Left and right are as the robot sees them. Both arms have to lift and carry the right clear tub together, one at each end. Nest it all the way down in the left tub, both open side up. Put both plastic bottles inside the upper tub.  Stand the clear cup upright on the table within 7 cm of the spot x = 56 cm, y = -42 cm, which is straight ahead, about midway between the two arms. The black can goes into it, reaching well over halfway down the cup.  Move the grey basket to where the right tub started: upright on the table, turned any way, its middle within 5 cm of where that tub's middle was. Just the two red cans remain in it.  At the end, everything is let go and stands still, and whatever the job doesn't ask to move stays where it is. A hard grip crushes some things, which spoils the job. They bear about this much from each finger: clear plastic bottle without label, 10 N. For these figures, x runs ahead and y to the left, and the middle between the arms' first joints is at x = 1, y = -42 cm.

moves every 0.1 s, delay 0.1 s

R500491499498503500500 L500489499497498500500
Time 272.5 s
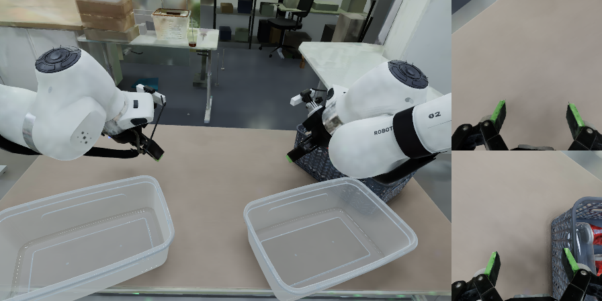C539 R561612389480586547577484562087e613500268 L457616387520587544583509446087e409501268

R500481498495506500500 L500478497495496501500
R502471490492510499500 L502468487492493502500
R503469483490512498500 L503468478491492502500
R504475477490512498500 L504474474491493502500
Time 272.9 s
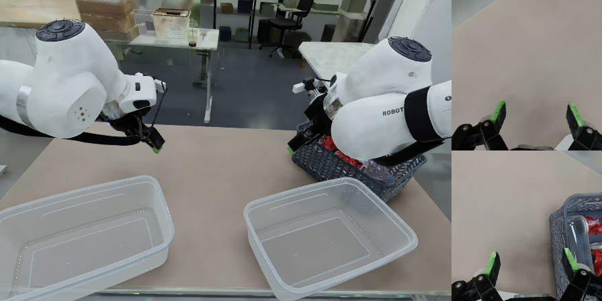C539 R562601385487591539586490550087e614501260 L457604381514592535588505453087e407502259

R503479476491511499500 L503477474492493502500
R504482476492510499460 L504480473492494502460
R503481475492510499460 L505478473493494502460
R503480475491510499460 L505478473492494501460
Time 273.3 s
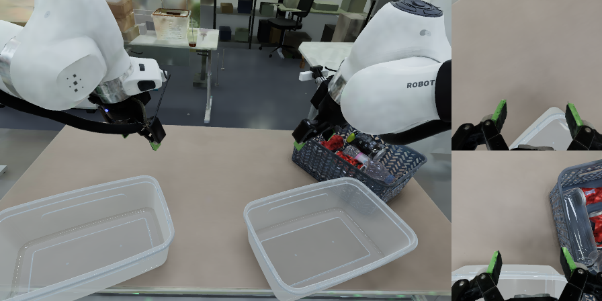C539 R563594376493595531592495539073e615503251 L459596371509596527592503461076e405503250

R503480475491510499470 L505479473492494501468
R503481476491511499481 L505479473492493501478
R502481475492511499491 L505478473493493501486
R502480475492510500500 L506478473493494501500
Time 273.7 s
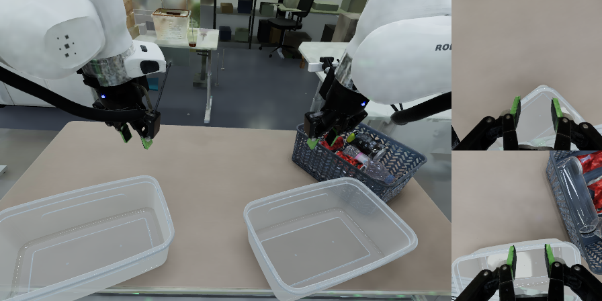C539 R564586365497598519597498524043e616504245 L460587360505598517595501470044e404505244

R503480475492510500500 L505479473492494501500
R504480475491510499500 L505479473492494502500
R503480475491510499500 L506478473492494502500
R502481476492510500500 L505478474493494501500
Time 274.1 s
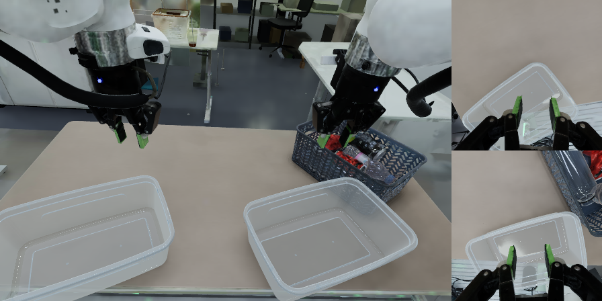C539 R565578355500600507600500509043e616506242 L462578349501600506598500478043e403506241

R502482477492510500500 L504479475493494501500
R501490487495505499500 L503489485496497501500
R500496497 L502497495
R500502502 L501502501
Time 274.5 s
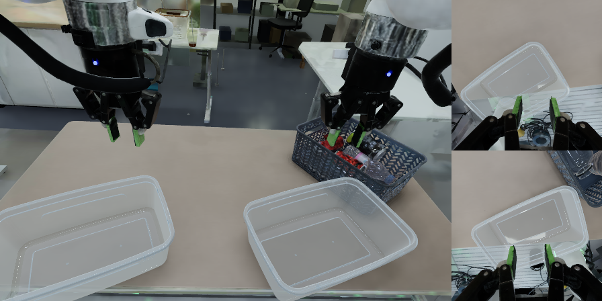C539 R565573349500600499600500501043e616506241 L463573342499600500599501483043e403506240

hold
hold
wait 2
R507505499500499500500 L512506497498497499500
R514510498499497500500 L524511493496494499500
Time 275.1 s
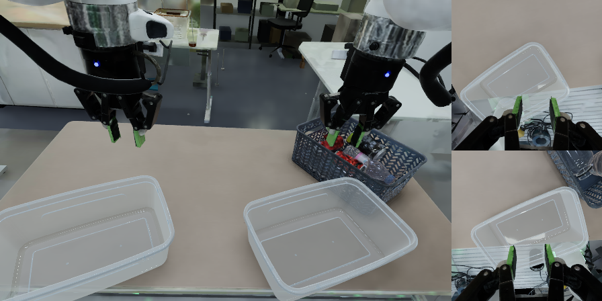C539 R567574349501600499600499502043e616506240 L466574342500600498599499486043e404505242

R519514497499496500500 L532515491494493500500
R519513497499495500500 L531513491494493500500
R518513496499495500500 L529512491495493499500
R519513496498495500500 L529512491495493499500
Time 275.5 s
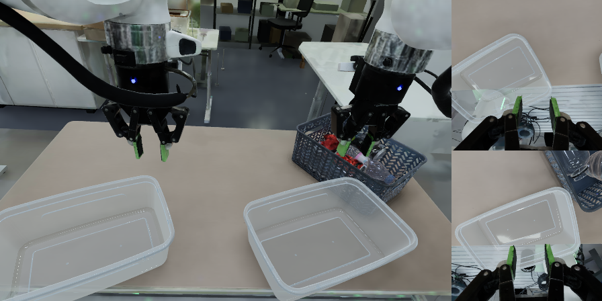C539 R574579348501600497600499509043e618507239 L477580338501600490600498496043e408504248

R519514497498495500500 L531512491495494499500
R518513497499496500500 L531513492494494499500
R518513497499496500500 L530513492495493500500
R519513496499495500500 L530513491495493500500
